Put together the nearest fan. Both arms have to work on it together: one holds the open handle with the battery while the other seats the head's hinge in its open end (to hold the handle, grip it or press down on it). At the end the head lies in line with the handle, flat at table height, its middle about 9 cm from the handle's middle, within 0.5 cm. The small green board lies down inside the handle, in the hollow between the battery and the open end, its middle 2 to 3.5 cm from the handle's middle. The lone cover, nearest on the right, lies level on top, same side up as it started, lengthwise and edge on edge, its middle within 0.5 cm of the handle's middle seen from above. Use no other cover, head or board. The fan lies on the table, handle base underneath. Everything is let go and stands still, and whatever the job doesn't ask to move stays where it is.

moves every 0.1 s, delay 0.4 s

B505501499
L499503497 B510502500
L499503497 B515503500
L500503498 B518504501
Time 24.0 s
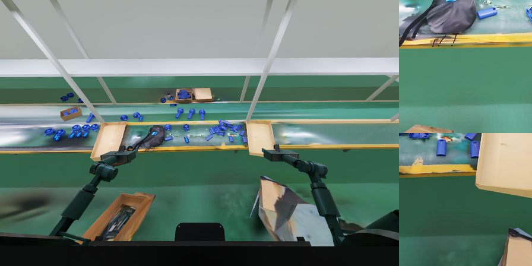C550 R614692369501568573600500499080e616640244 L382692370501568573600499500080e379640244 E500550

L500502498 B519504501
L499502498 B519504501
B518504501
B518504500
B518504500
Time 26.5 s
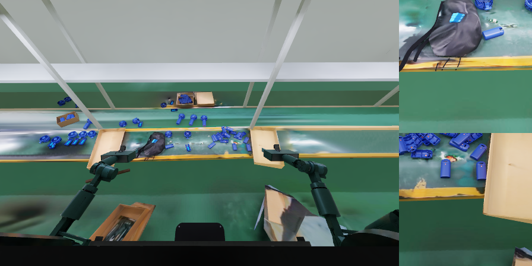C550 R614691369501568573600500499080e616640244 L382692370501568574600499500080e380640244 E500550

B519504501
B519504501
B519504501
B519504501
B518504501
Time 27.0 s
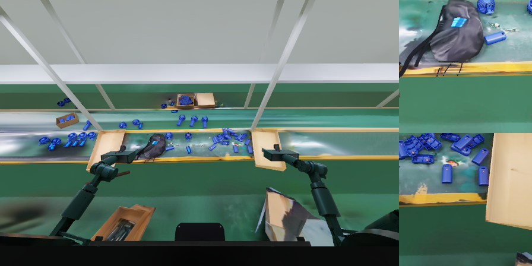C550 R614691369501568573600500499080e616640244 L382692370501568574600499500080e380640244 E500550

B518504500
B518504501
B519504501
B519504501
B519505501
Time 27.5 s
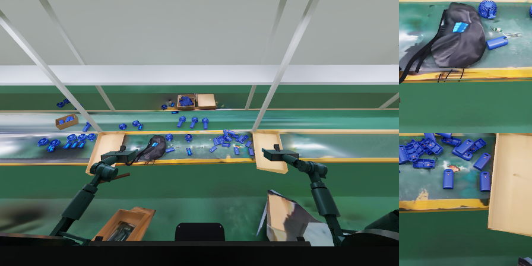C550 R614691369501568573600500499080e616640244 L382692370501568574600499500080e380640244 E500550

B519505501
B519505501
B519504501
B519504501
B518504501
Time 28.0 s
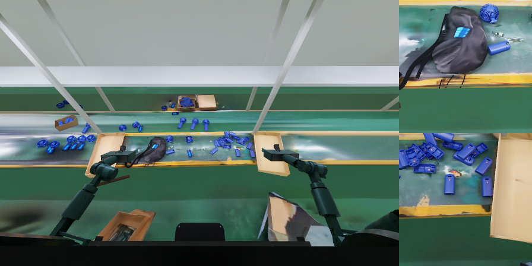C550 R614691369501568573600500499080e616640244 L382692370501568574600499500080e380640244 E500550

B518504501
B518504501
B519504501
B519504500
B519504500
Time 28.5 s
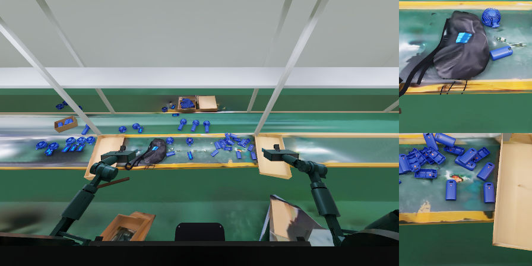C550 R614691369501568573600500499080e616640244 L382692370501568574600499500080e380640244 E500550

B519504501
B518504501
B518505501
B518505501
B519505501
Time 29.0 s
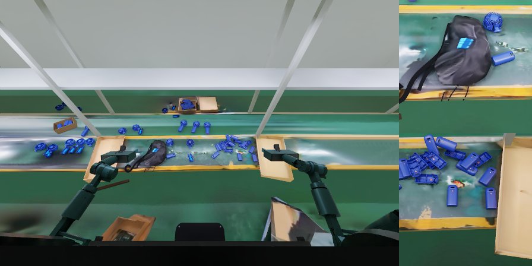C550 R614691369501568573600500499080e616640244 L382692370501568574600499500080e380640244 E500550

B519504501
B519504501
B519504501
B519504501
B519504501
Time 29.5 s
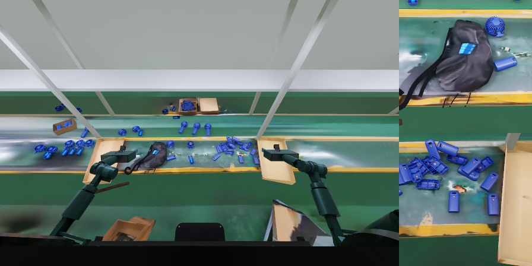C550 R614691369501568573600500499080e616640244 L382692370501568574600499500080e380640244 E500550

B519504501
B519504501
B518504501
B518504501
B518505501
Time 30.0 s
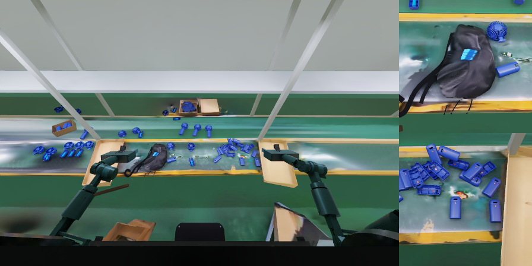C550 R614691369501568573600500499080e616640244 L382692370501568574600499500080e380640244 E500550

B519505501
B519505501
B519504501
B519504501
B519504501
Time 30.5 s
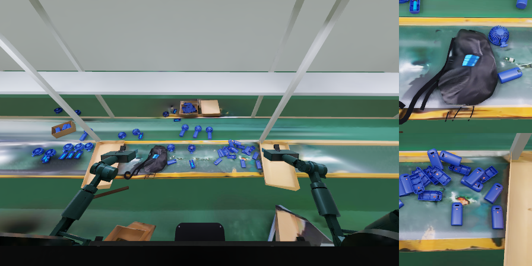C550 R614691369501568573600500499080e616640244 L382692370501568574600499500080e380640244 E500550

B519504500
B519504500
B518504501
B518504501
B518504501
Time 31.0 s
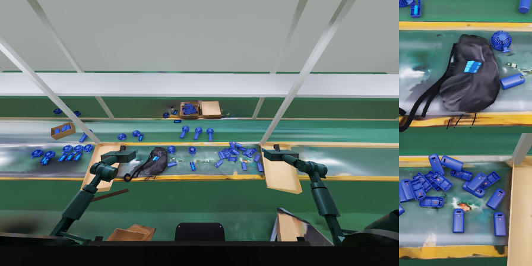C550 R614691369501568573600500499080e616640244 L382692370501568574600499500080e380640244 E500550

B519504501
B519504501
B519505501
B519505501
B519505501
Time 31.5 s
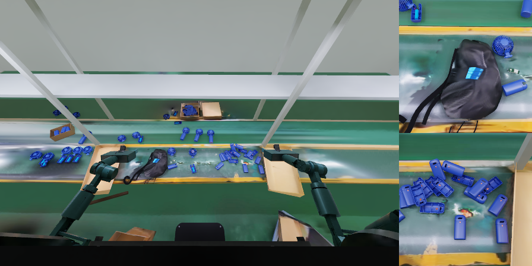C550 R614691369501568573600500499080e616640244 L382692370501568574600499500080e380640244 E500550

B519504501
B519504501
B518504501
B518504501
B518504501
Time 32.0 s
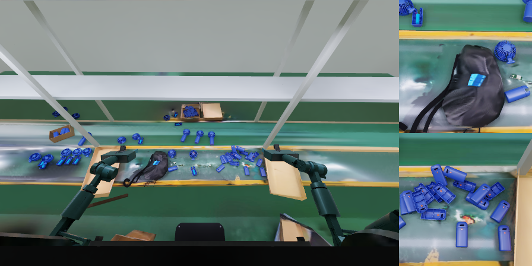C550 R614691369501568573600500499080e616640244 L382692370501568574600499500080e380640244 E500550

B519504501
B519504501
B519504501
B519504501
B519504501
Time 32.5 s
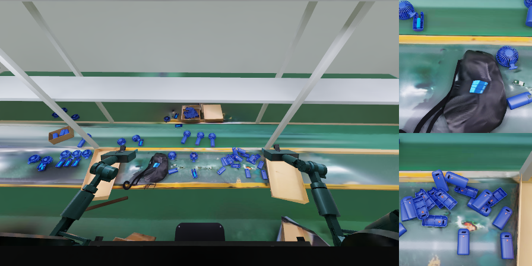C550 R614691369501568573600500499080e616640244 L382692370501568574600499500080e380640244 E500550

B519504500
B518505500
B518505501
B518505501
B519504501
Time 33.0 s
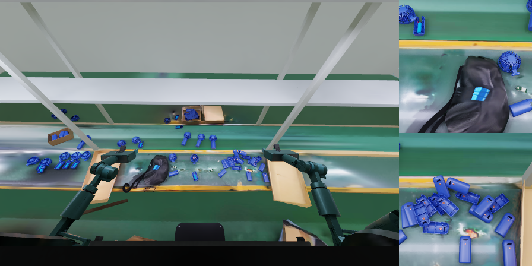C550 R614691369501568573600500499080e616640244 L382692370501568574600499500080e380640244 E500550

B519504501
B519504501
B519504501
B519504501
B519504501
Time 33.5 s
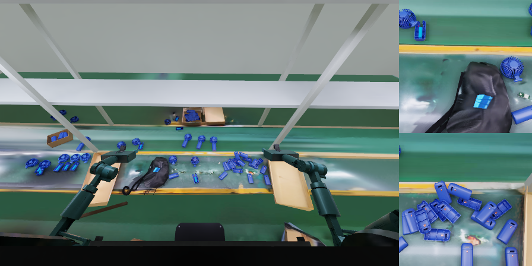C550 R614691369501568573600500499080e616640244 L382692370501568574600499500080e380640244 E500550

B519504501
B518504501
B518504500
B518504501
B519504501
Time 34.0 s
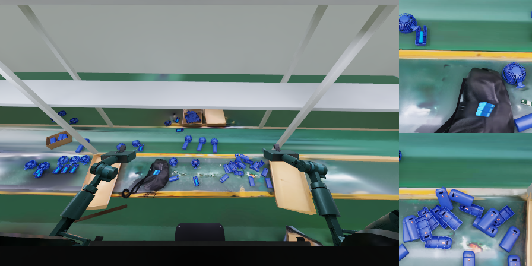C550 R614691369501568573600500499080e616640244 L382692370501568574600499500080e380640244 E500550

B519504501
B519505501
B519505501
B519505501
B519504501
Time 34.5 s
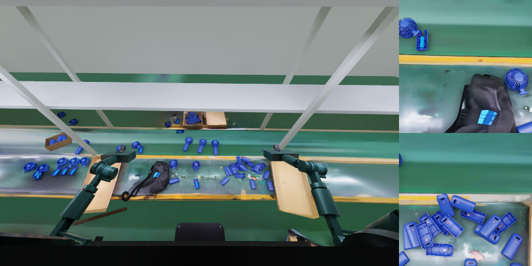C550 R614691369501568573600500499080e616640244 L382692370501568574600499500080e380640244 E500550

B519504501
B518504501
B518504501
B518504501
B519504501
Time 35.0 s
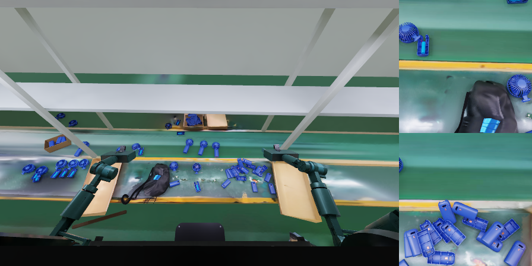C550 R614691369501568573600500499080e616640244 L382692370501568574600499500080e380640244 E500550

B519504501
B519504501
B519504500
B519504500
B519504501
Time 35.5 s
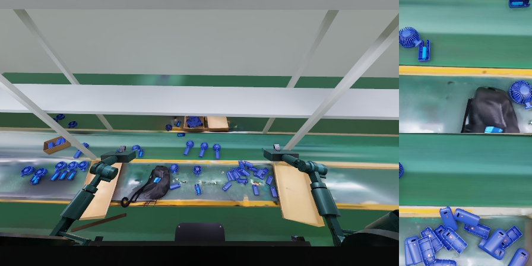C550 R614691369501568573600500499080e616640244 L382692370501568574600499500080e380640244 E500550

B518505501
B518505501
B518504501
B519504501
B519504501
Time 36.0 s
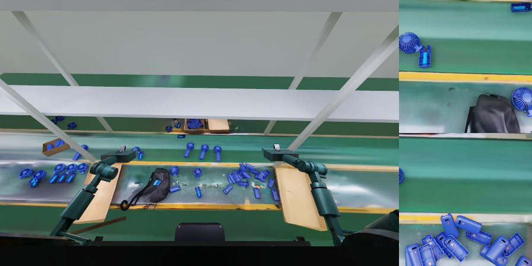C550 R614691369501568573600500499080e616640244 L382692370501568574600499500080e380640244 E500550

B519504501
B519504501
B519504501
B519504501
B519504501
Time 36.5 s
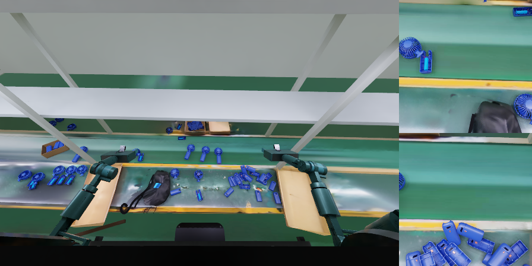C550 R614691369501568573600500499080e616640244 L382692370501568574600499500080e380640244 E500550

B518504501
B518505501
B518505500
B519505501
B519504501
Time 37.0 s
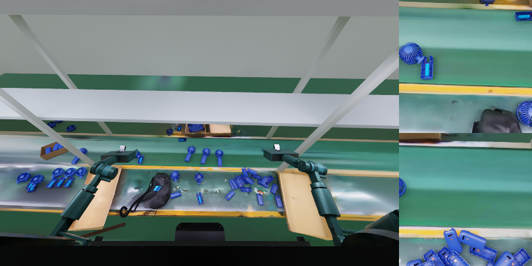C550 R614691369501568573600500499080e616640244 L382692370501568574600499500080e380640244 E500550

B519504501
B519504501
B519504501
B519504501
B519504501
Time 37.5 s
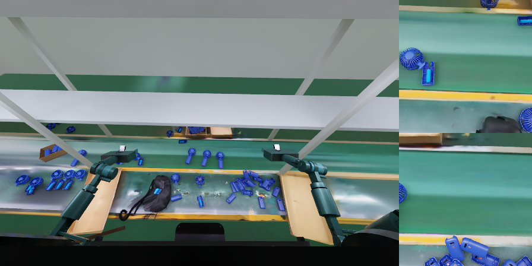C550 R614691369501568573600500499080e616640244 L382692370501568574600499500080e380640244 E500550

B518504501
B518504501
B518504501
B519504501
B519504501
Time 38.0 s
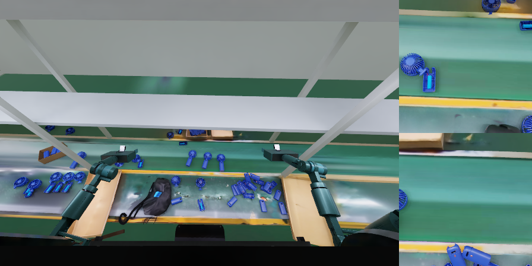C550 R614691369501568573600500499080e616640244 L382692370501568574600499500080e380640244 E500550

B519504501
B519505501
B519505500
B519505501
B519504501
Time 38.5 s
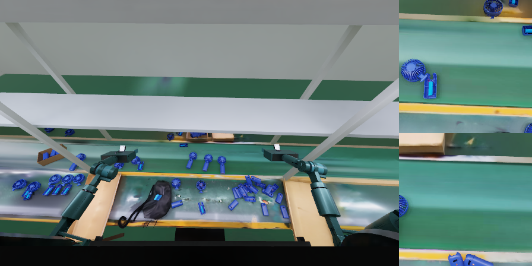C550 R614691369501568573600500499080e616640244 L382692370501568574600499500080e380640244 E500550

B519504501
B518504501
B518504501
B518504501
B519504501
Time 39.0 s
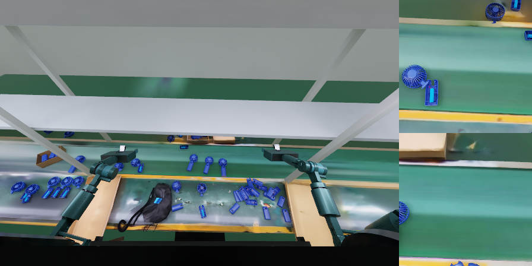C550 R614691369501568573600500499080e616640244 L382692370501568574600499500080e380640244 E500550

B514503500
B509502500
hold
hold
hold
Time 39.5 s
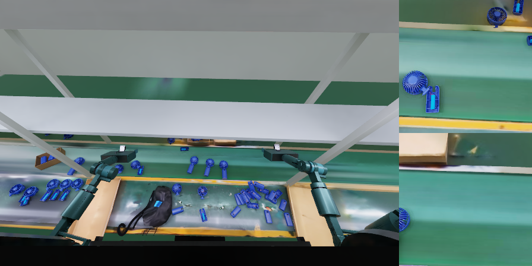C550 R614691369501568573600500499080e616640243 L382692370501568574600499500080e380640243 E500550

hold
R500507500e500507500 L500507500e500507500
R500513500e500514500 L500514500e500514500
R500518500e500518500 L500517500e500518500
R500518500e500517500 L500518500e500518500
R500517500e500517500 L500518500e500517500
R500517500e500518500 L500517500e500518500
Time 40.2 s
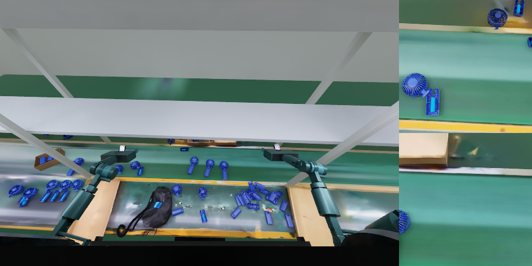C550 R614691370501568573600500499080e616640244 L382692370501568574600499500080e380640244 E500550

R500518500e500518500 L500518500e500518500
R500518500e500518500 L500518500e500518500
R500518500e500517500 L500517500e500517500
R500518500e500517500 L500518500e500517500
R500517500e500518500 L500518500e500518500
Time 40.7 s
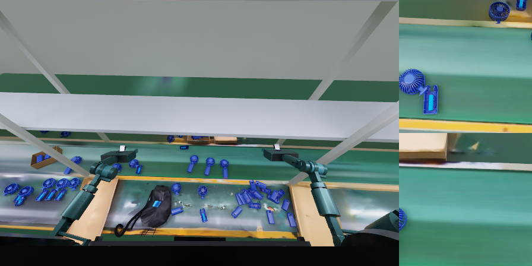C550 R614691370501568573600500499080e616640244 L382692370501568574600499500080e380640244 E500550

R500518500e500518500 L500518500e500518500
R500518500e500518500 L500518500e500518500
R500518500e500518500 L500517500e500518500
R500518500e500518500 L500517500e500518500
R500517500e500517500 L500518501e500517501
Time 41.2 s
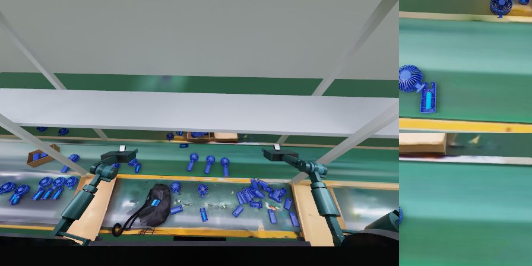C550 R614691370501568573600500499080e616640244 L382692370501568574600499500080e380640244 E500550

R500518499e500517499 L500518500e500517500
R500518499e500518500 L500517500e500518500
R500518500e500518500 L500518500e500518500
R500518500e500518500 L500518500e500518500
R500517500e500518500 L500518500e500518500
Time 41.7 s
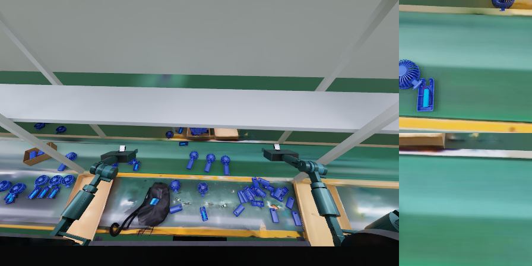C550 R614691370501568573600500499080e616640244 L382693370501568573600499500080e380640244 E500550

R500518500e500518500 L500518500e500518500
R500518500e500517500 L500517500e500517500
R500517500e500517500 L500517500e500517500
R500517500e500518500 L500518500e500518500
R500518500e500518500 L500518500e500518500
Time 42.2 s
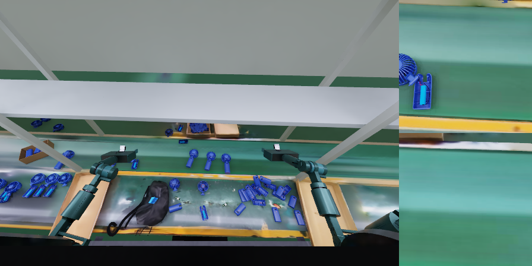C550 R614691370501568573600500499080e616640244 L382693370501568573600499500080e380640244 E500550

R500518500e500518500 L500518500e500518500
R500518500e500518500 L500518500e500518500
R500518500e500518500 L500518500e500518500
R500517500e500517500 L500517500e500517500
R500517500e500517500 L500517500e500517500
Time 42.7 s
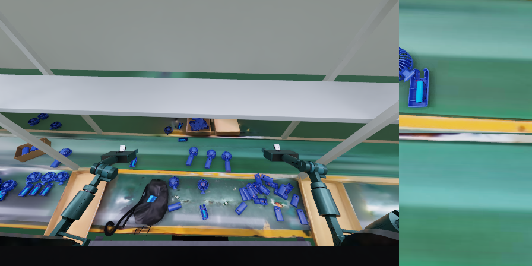C550 R614691370501568573600500499080e616640244 L382693370501568573600499500080e380640244 E500550

R500518500e500518500 L500518500e500518500
R500518500e500518500 L500518500e500518500
R500518500e500518500 L500518500e500518500
R500518500e500518500 L500517500e500518500
R500517500e500517500 L500517500e500517500
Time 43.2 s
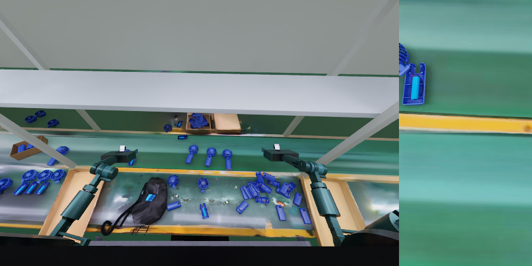C550 R614691370501568573600500499080e616640244 L382693370501568573600499500080e380640244 E500550

R500517500e500517500 L500518500e500517500
R500518500e500518500 L500518500e500518500
R500518500e500518500 L500518500e500518500
R500518500e500518500 L500518500e500518500
R500517501e500518500 L500517500e500518500
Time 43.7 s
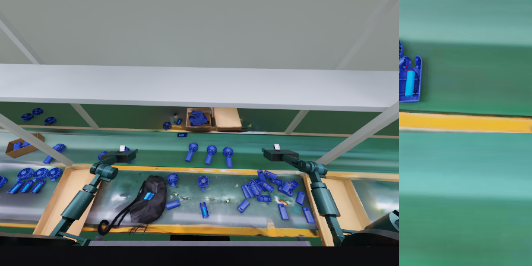C550 R614691370501568573600500499080e616640244 L382692370501568573600499500080e380640244 E500550

R500518500e500518500 L500517500e500518500
R500518500e500517500 L500518500e500517500
R500518500e500517500 L500518500e500517500
R500517500e500518500 L500517500e500518500
R500517500e500518500 L500517500e500518500
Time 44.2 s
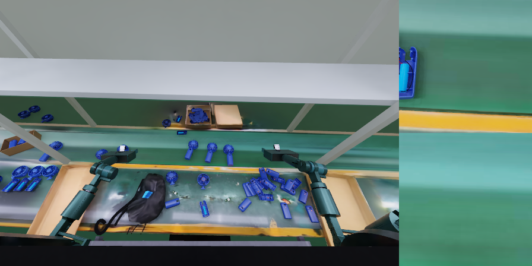C550 R614691369501568573600500499080e616640244 L382692370501568573600499500080e380640244 E500550

R500518500e500518500 L500518500e500518500
R500518500e500518500 L500518500e500518500
R500518500e500518500 L500518501e500518500
R500517500e500517500 L500518500e500517500
R500517500e500517500 L500517500e500517500
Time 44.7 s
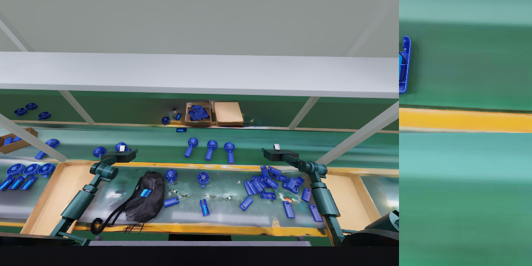C550 R614691369501568573600500499080e616640244 L382692370501568573600499500080e380640244 E500550

R500512500e500512500 L500512500e500512500
R500506500e500506500 L500506500e500506500
R499503500e500504500 L500502500e500504500
R500503501e500505500 L500503500e500505500
R500503501e500506500 L500503500e499506500
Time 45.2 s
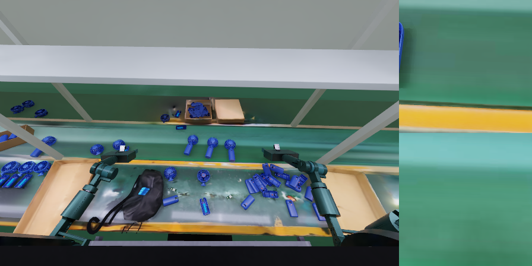C550 R614692369501568573600500499080e616640244 L382693370501568573600499500080e380640244 E500550

R500504500e500504500 L500504500e500504500
R500503500e500504500 L500503500e500504500
R500503499e500505499 L500502500e500505500
R500503500e501506500 L500503500e499506500
R500503500e501504500 L500504500e500504500
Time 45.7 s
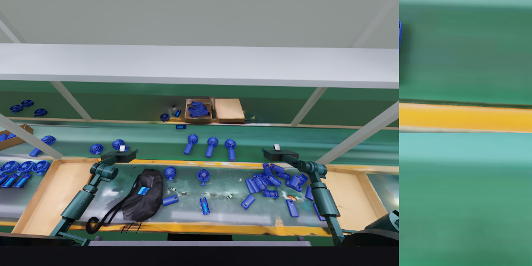C550 R614692369501568573600500499080e616640244 L382693370501568573600499500080e380640244 E500550

R500502500e500503500 L500502501e500503500
R500503500e500504500 L501503500e500504500
R500503500e500505500 L500503500e500505500
R500503500e500506500 L500503500e499506500
R500504500e500505500 L500503500e500505500
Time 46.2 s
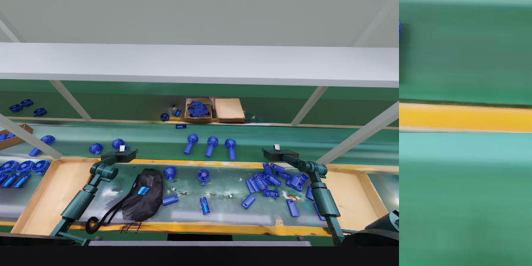C550 R614692370501568573600500499080e616640244 L382693370501568573600499500080e380640244 E500550

R500503500e500504500 L500502500e500504500
R500503500e500505500 L500503500e500505500
R499503500e501506500 L500503501e499506500
R499503500e500503500 L500502501e500503500
Re500502500 Le500501500
